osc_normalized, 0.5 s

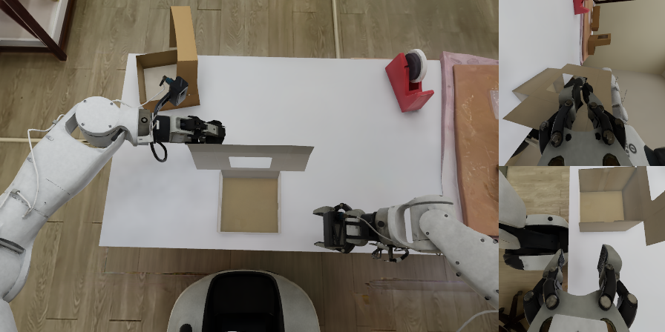R 300 -180 114, 2 77 -64, 100 -3 0, 65. L 503 45 211, 7 -95 -31, 2 -31 95, 0. Camera 231 -21 881, 28 0 -96, 0 -100 0

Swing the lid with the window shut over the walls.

[0.002, -0.001, 0.001, 0.000, 0.000, 0.000, -0.10, -0.090, -0.003, -0.010, 0.000, 0.000, 0.000, 1.00]
